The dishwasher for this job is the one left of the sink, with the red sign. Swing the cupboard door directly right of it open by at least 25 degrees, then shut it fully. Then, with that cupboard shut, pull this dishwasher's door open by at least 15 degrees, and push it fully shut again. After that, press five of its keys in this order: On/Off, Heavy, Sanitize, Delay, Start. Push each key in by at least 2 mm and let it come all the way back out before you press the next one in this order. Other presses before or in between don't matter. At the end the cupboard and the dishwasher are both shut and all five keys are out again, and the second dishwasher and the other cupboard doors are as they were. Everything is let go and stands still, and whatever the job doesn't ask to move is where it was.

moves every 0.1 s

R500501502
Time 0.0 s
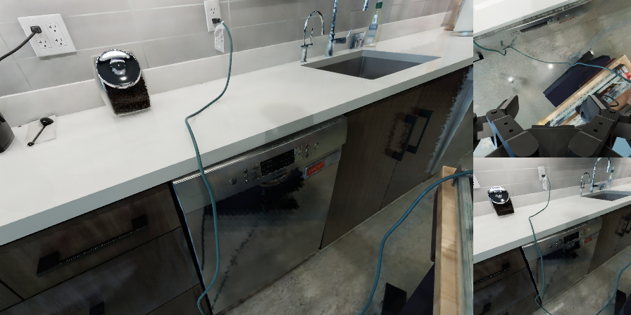C533 R549491351501600501598498521085

R499505510500501501500
R499510521501502501500
R499517533502503502500
R500524542502504502500
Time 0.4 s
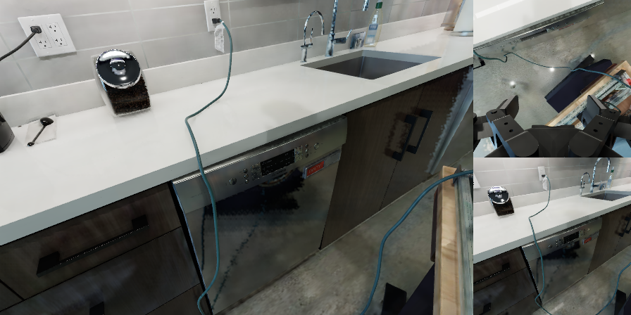C533 R548494359500600503598500518085

R503530552502505503500
R508536559503506503500
R514541566504506503500
R521546570504507503500
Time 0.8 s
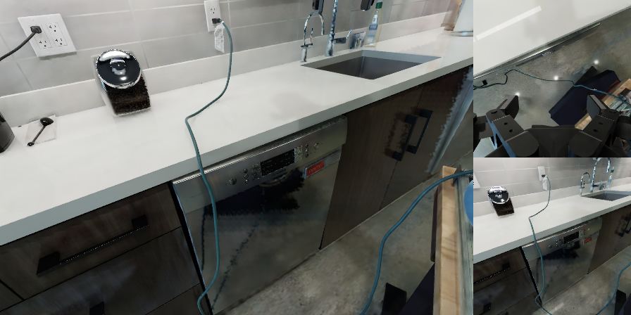C533 R551506381496600508599503511085

R530549572505508503500
R539552572505509503500
R548555569506508503500
R556557565506508502500
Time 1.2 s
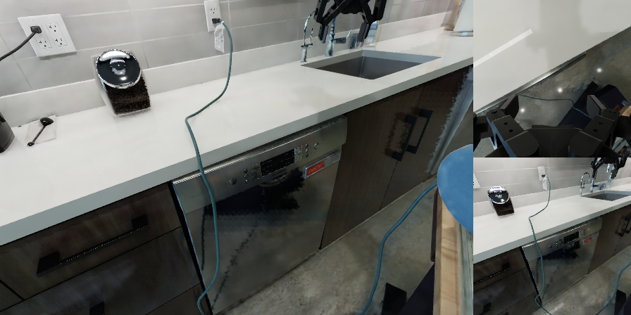C533 R565524407493598517600507501085

R564558559507509501500
R570558551508510501500
R575558542508509500500
R578556532508509500500
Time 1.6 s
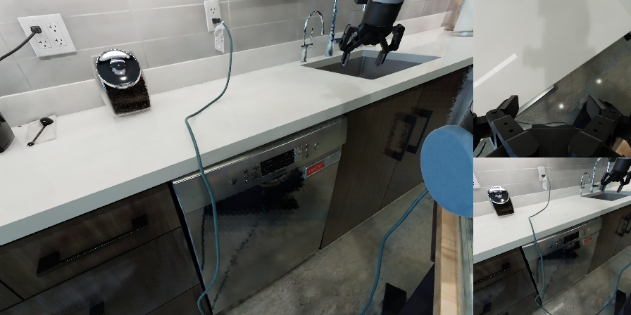C533 R590543426495596528599508491085

R579553523507509498500
R579551514507509498500
R576548505507509497500
R572544497507508497500
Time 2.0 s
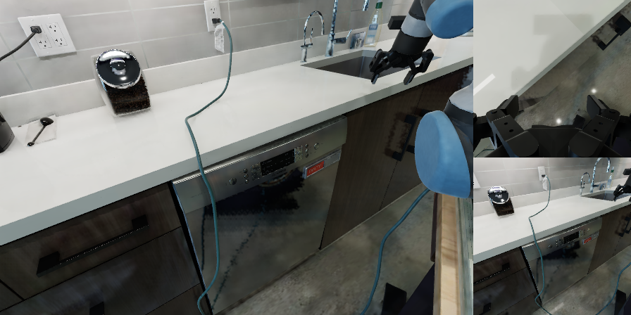C533 R619560432502592538598506480085

R567539491506508497500
R562534486505507497500
R555530482504507497500
R547526480504506496500
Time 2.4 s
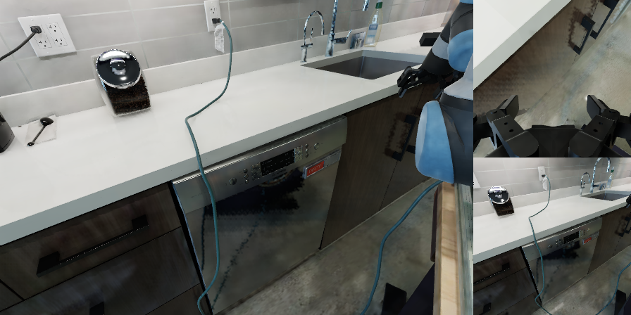C533 R641570428510589544596503472085

R539522480503506496500
R532518481503505497500
R524514483502504498500
R517511486501503499500
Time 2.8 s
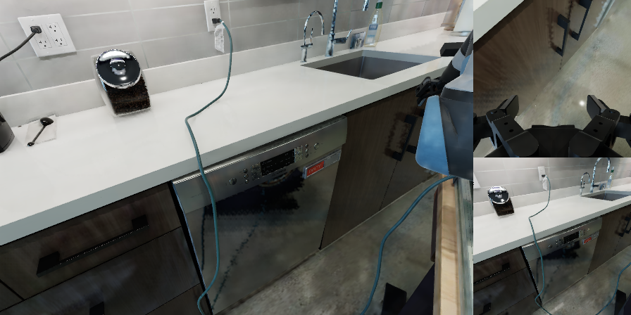C533 R653576422517587547594501466085

R509507491
R503505495
R499503497
R498503497
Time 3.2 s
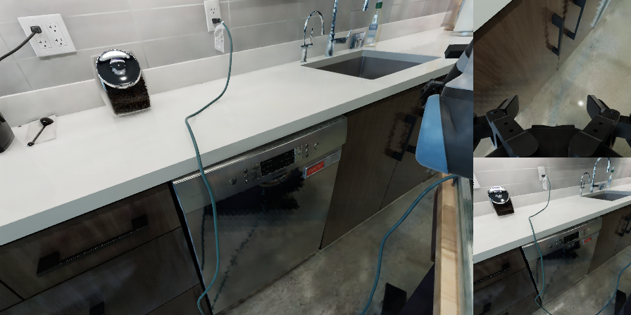C533 R655576421518586547594500465085

R498503497
R498503498
R499502499
hold
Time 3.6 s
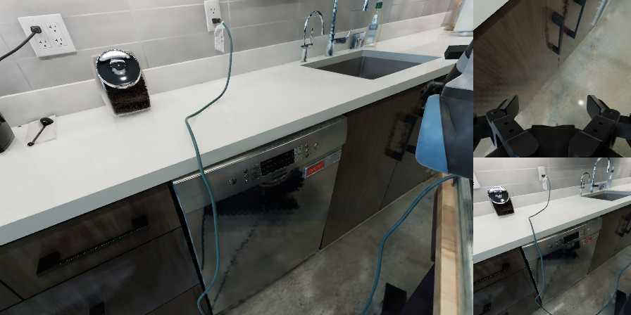C533 R654577420517587547594500465085

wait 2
R502501503501500499500
R509504514
R520508530504500498500
R530514546506500498500
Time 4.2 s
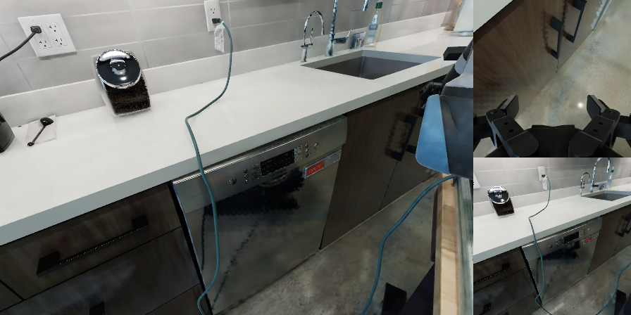C533 R658579427518585549594500465085

R537522557508500497500
R540531564509500496500
R540541567510500496500
R537551566510500496500
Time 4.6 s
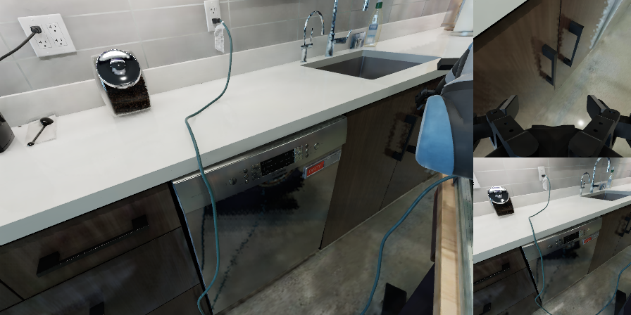C533 R672591449522578558594500465085

R533559561510500496500
R526565554510499496500
R519566545510499497500
R512564535509499497500
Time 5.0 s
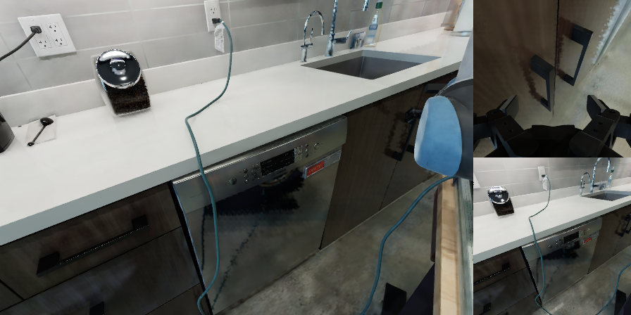C533 R682614467525570567594500465085

R506556526508500497500
R502544517506499498500
R500527510504499499500
R500512505
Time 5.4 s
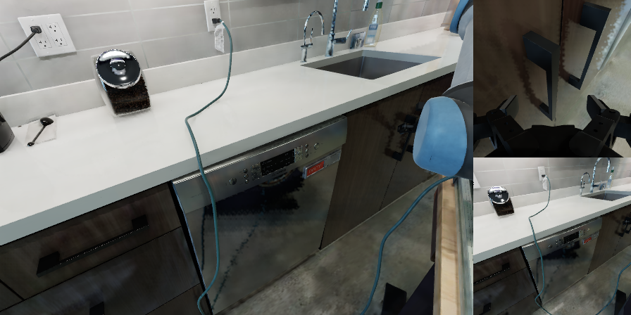C533 R682628472526565572594500466085

R501502502
hold
hold
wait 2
R502499506500500500460
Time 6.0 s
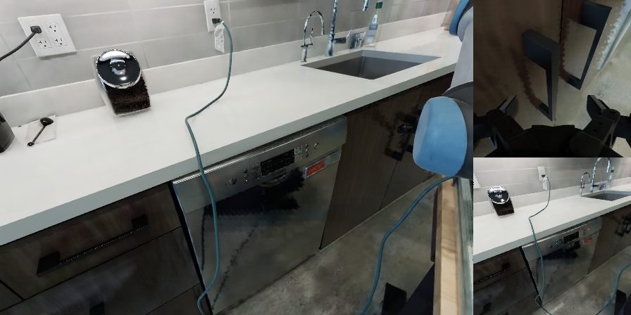C533 R683629473526564572594500466085

R503499510500500500460
R505499515500500500460
R505500515500500500460
R504501512500500500473
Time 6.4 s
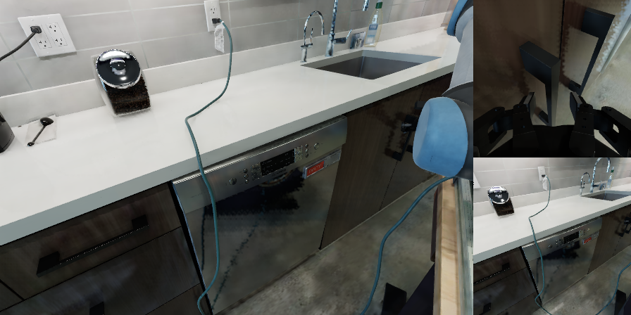C533 R684628477526564572594500466039

R504501509500500500482
R504501507500500500492
R507501501499501500500
R508501494
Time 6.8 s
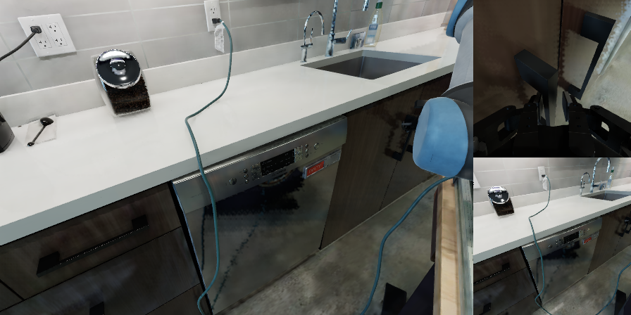C533 R686628479526564572594500466026

R508501487498501501500
R508499485498501501500
R507498484497502501500
R507498484497502501500
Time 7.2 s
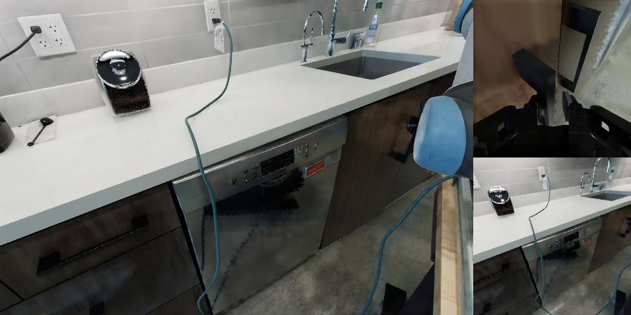C533 R688629475526566570594500465026

R507498484497502501500
R507498484
R507497484498501501500
R506497487
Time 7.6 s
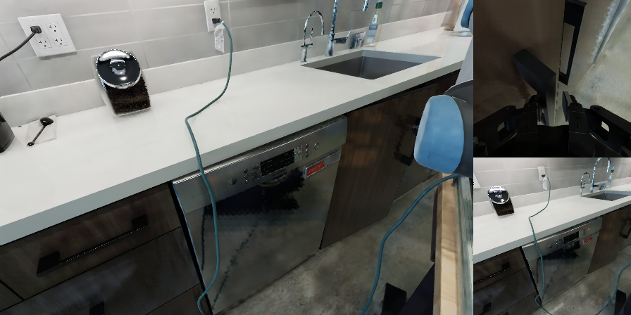C533 R691628468527569567593500463026

R505497487498501501500
R505498486498502500500
R505497484497502501500
R506497483498502501500
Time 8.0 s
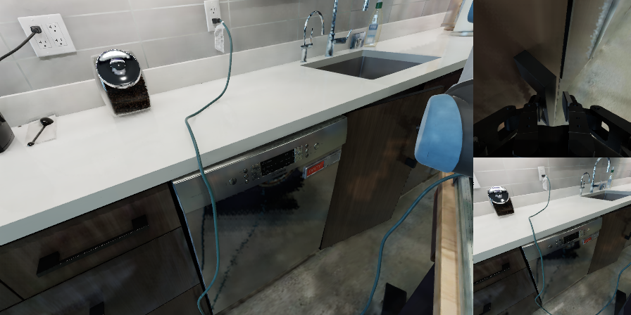C533 R692628464527571565592500461026

R505497483498501501500
R505498483498501500500
R505497484497501500500
R505497486
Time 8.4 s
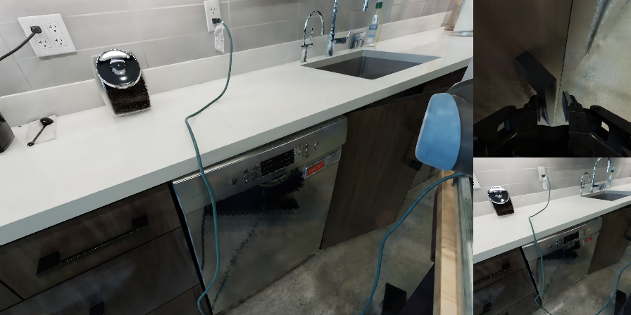C533 R693628458527573562592500460026

R505497485498502501500
R504498484497501502500
R504498483496501502500
R503498483496501502500
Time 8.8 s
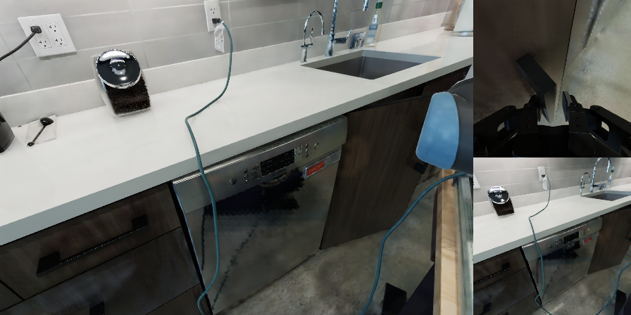C533 R695628452526576559591500459026

R503498483497501501500
R503498482497501501500
R503498486497501501500
R503498486497501502500
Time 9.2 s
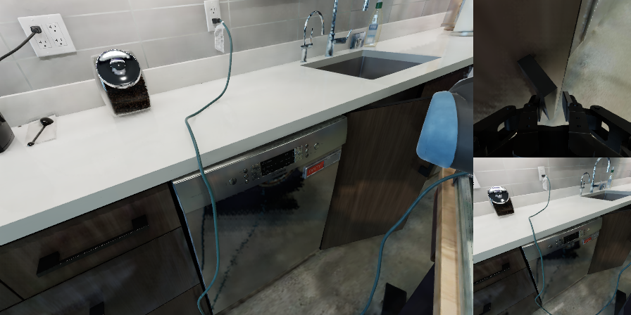C533 R695627447526578556591500458026

R502498486496501502500
R502498482496500502500
R502498483496500501500
R502498484497500501500
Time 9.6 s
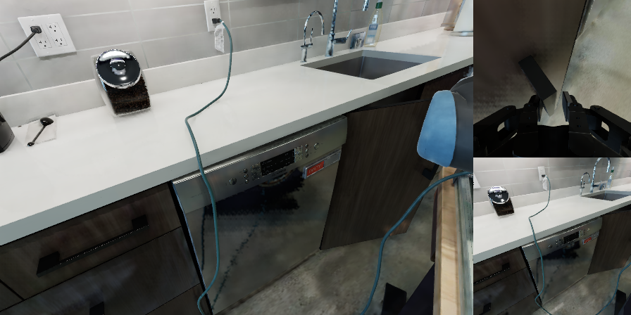C533 R696627441524582552591500458026

R502499486497501501500
R502499489497501501500
R501499489
R501498490498500501500
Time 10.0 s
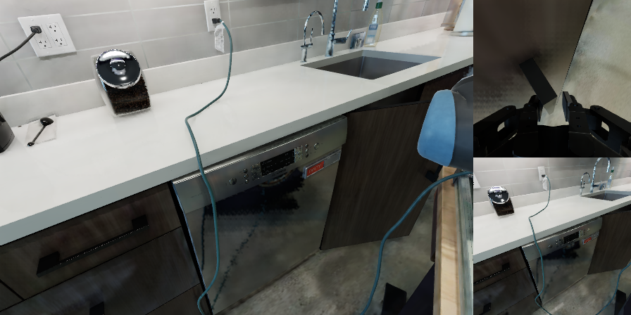C533 R696627437523584549590500457026

R500499489498500501500
R501498491497500501500
R501499492
R501498493498500501500
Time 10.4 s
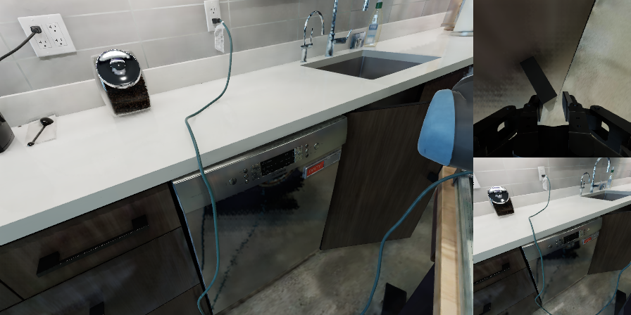C533 R696627435522585547590500457026

R501499493
R501499493
R501499494499500501500
R501499495
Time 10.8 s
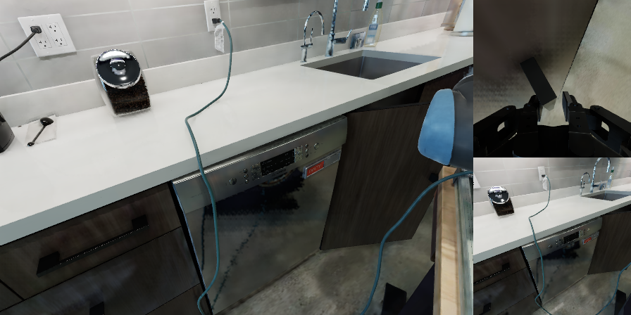C533 R696627433521586546591500458026

R501499495
R500499495499500500500
R500499495
R500499496
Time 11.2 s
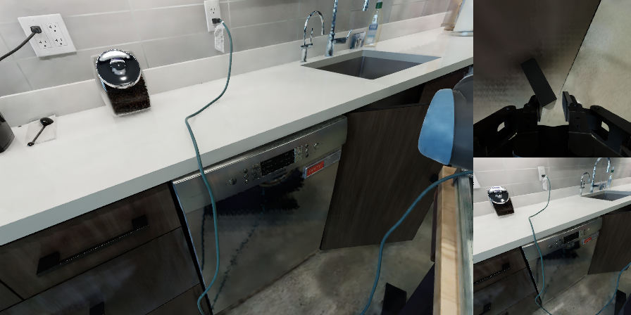C533 R696627431521587545591500458026

R501499497499501500500
R501499497
R501499496
R500499496499500500500
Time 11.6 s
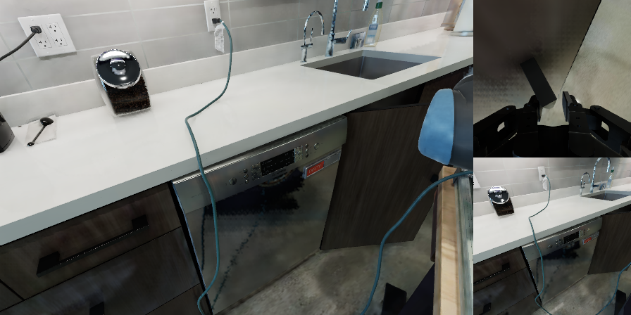C533 R696627430521587544590500457026

R501498496
R501498497
R501499497
R501499497499500500500
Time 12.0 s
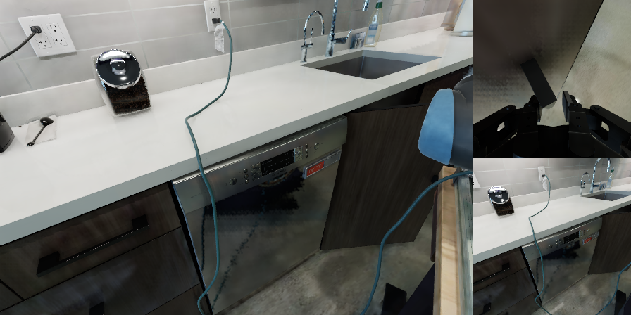C533 R696627429521588543590500457026

R501499497
R501499498
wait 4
R497499504
R493499509502500500500
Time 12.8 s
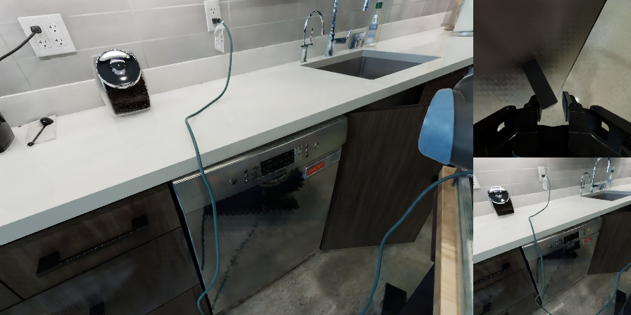C533 R695627429521588543590500457026

R492499510
R495499512503500499500
R498500514503500498500
R498501518504500498500
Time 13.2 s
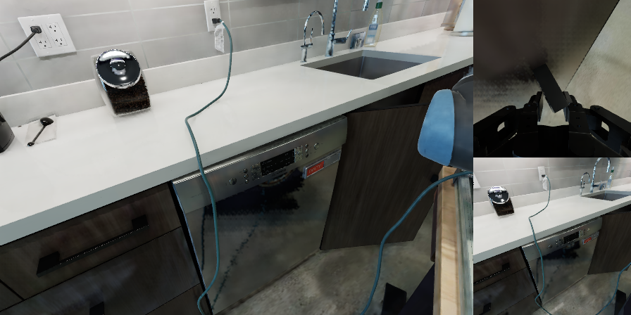C533 R694626433522586546590500457026

R498502519504499498500
R497502519504499498500
R497502519504499498500
R497502517504500499500
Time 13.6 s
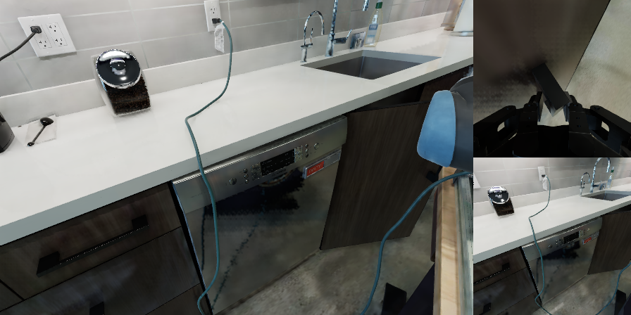C533 R694626439524583550590499457026

R496502518504500499500
R496502518504499499500
R496503519504499499500
R495503518504499499500
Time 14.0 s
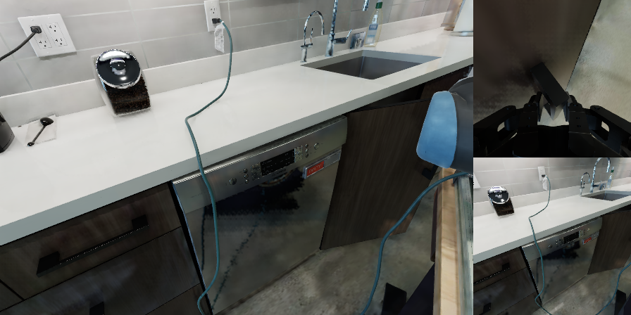C533 R694626445526580554590500457026

R495503518504499499500
R495503518504499498500
R495503519504498499500
R495503512
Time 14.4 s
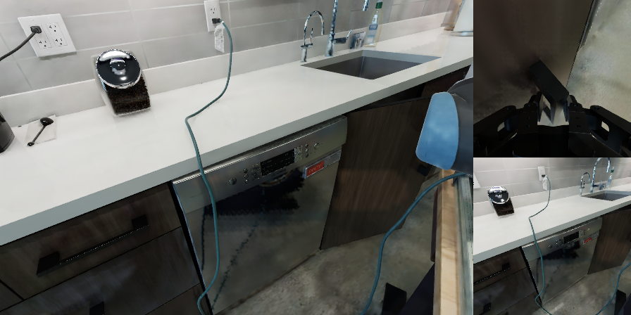C533 R693626451527576558591500458026

R495503512502499500500
R495503513502499499500
R494504518503499499500
R494504518503498499500
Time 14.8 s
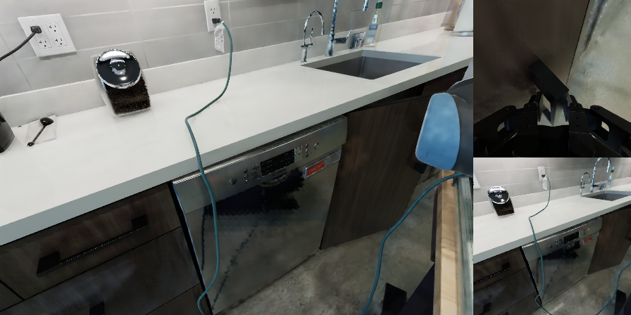C533 R693626455528575561591500459026

R493504518503498499500
R493503517502498499500
R493503517502499499500
R493504517502499500500
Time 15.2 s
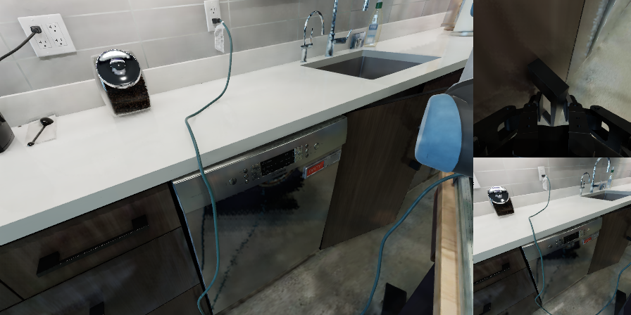C533 R691627462528572564592499460026

R493505517503498500500
R492504517503498500500
R492504517502498499500
R492504516502498499500
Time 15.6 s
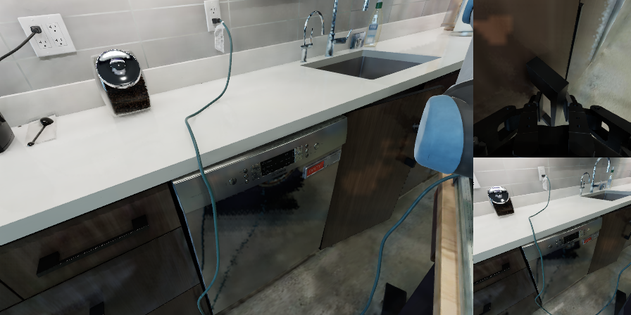C533 R689627468528569567592500462026

R492504515
R493504513502498500500
R493503512
R493504511
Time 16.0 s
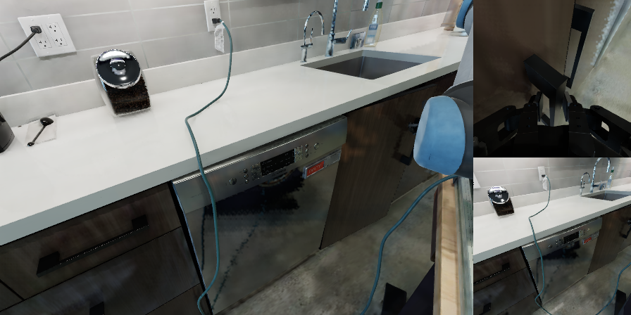C533 R688627471527568568593500463026

R493503510501499500500
R494504509
R494504508
R494504508501499500500
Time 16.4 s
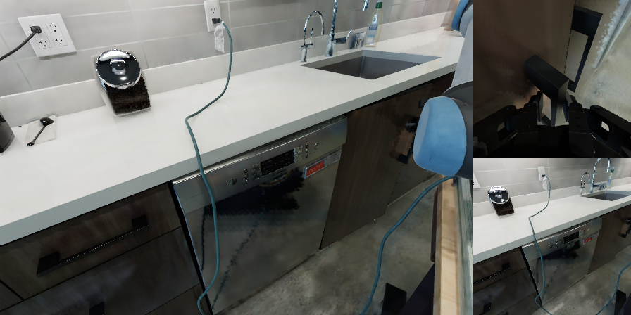C533 R687627475527567569593500464026

R494504507
R495504506
R495503505
R495503505501499500500
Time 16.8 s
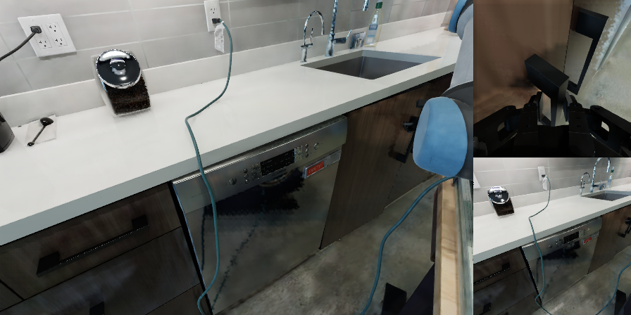C533 R686628477527566570593500464026

R495504504
R495504504
R496503504
R496503504
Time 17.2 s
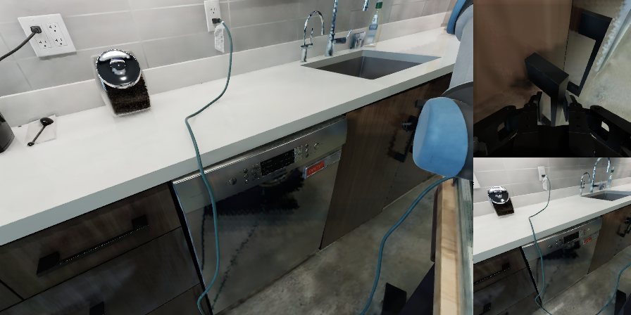C533 R685628478527565571594500465026

R496503504
R496504503
R496504503
R496504503500499500500
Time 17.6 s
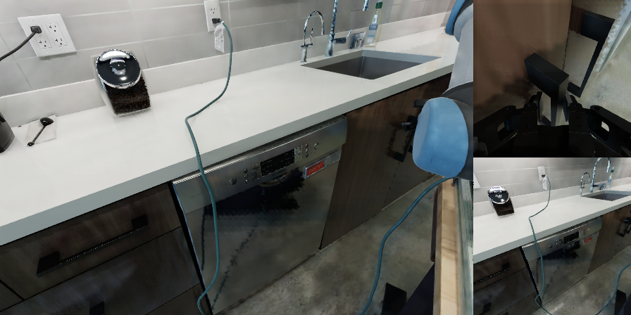C533 R685628479527565571594500465026

R496503504
R496503504
R496503504
R496504503501499501500
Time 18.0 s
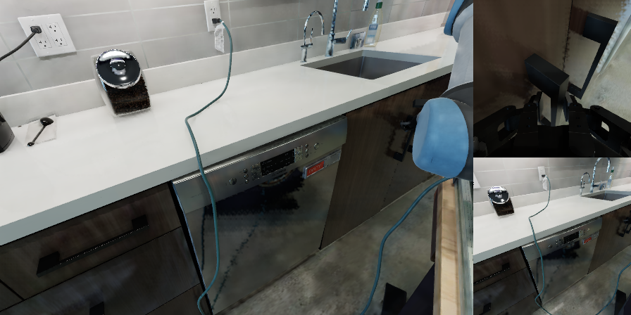C533 R685628480527565571594499465026

R496504503
R496504502
R497503501
R497503501
R498503501
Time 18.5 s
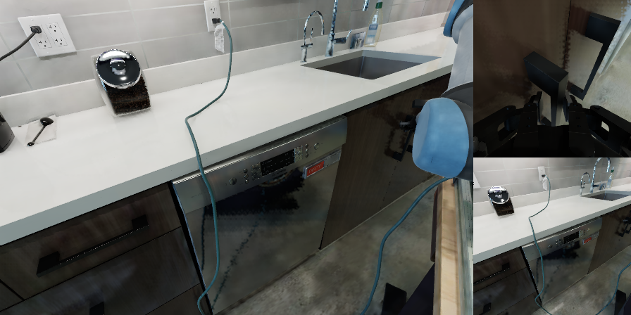C533 R684628480526564572594500466026

R498503501
R499502500
hold
hold
hold
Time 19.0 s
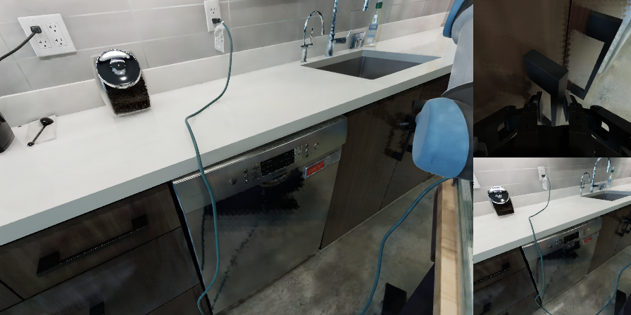C533 R684629480526564572594500466026

R499494490500500500517
R499488481500500500517
R494474468500500500540
R490465462500500499540
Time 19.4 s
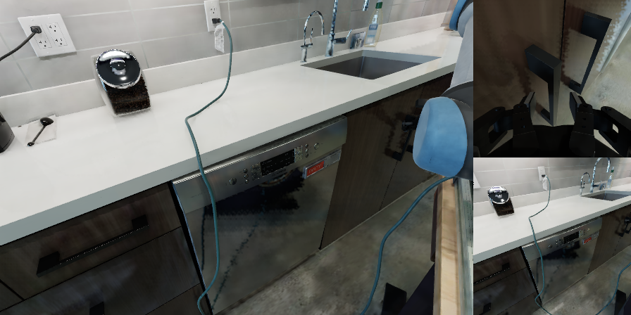C533 R683626475525565572594501466043

R479459458495500500540
R472460459490499501528
R466460460487499503516
R465460459487499503500
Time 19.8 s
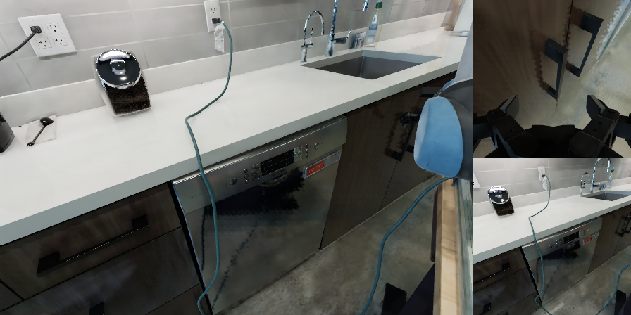C533 R672611458523574564594499467084

R465460459487499502500
R465461459486499502500
R465461460488498501500
R464461461489497500500
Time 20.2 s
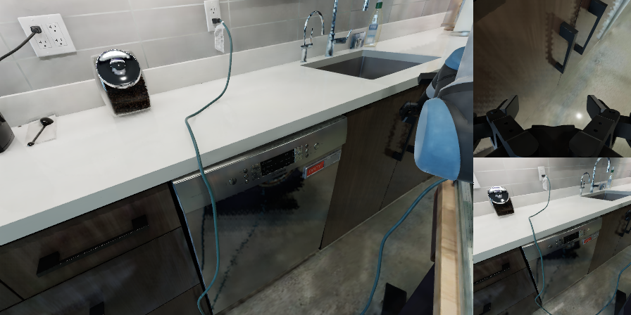C533 R660599445520583552595497469085

R463461461492495498500
R462461461493494497500
R462462461496493495500
R461462462497492494500
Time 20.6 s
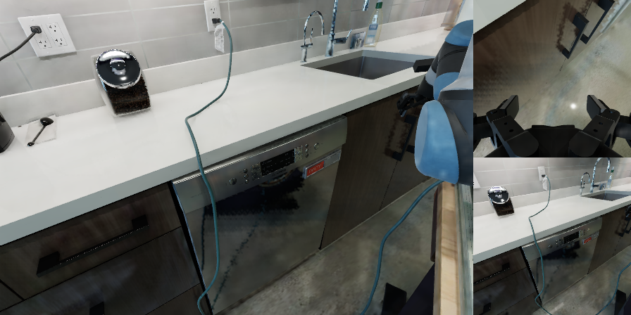C533 R645585430519587546597491477085

R461463462498491494500
R461463462498491495500
R461463462498491495500
R461463462498491494500
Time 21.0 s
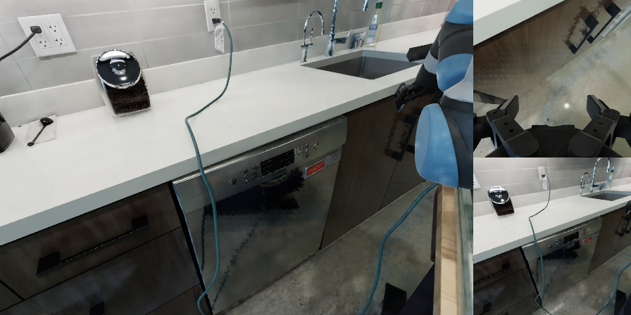C533 R632573418519587545598485487085

R460463462498491494500
R461464462498491494500
R460463462498491494500
R461464462498491494500
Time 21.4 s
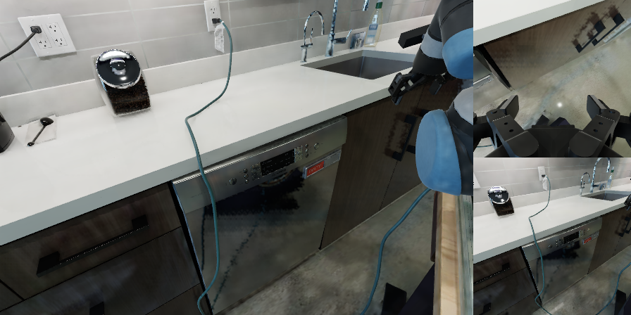C533 R616559403520587545597477500085

R460464461498491494500
R461465461498491494500
R475477475499494496500
R490488490500498498500
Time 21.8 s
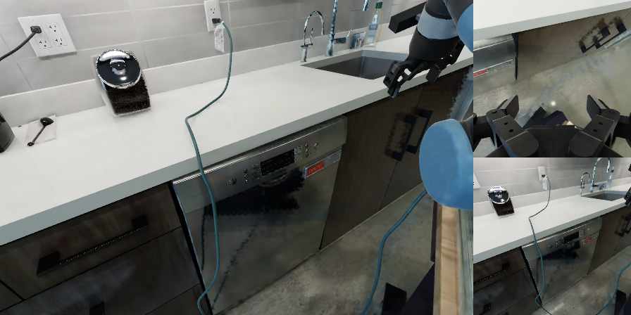C533 R605549392521587545595471510085

hold
hold
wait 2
R498500501500498499500
R491501505500494498500
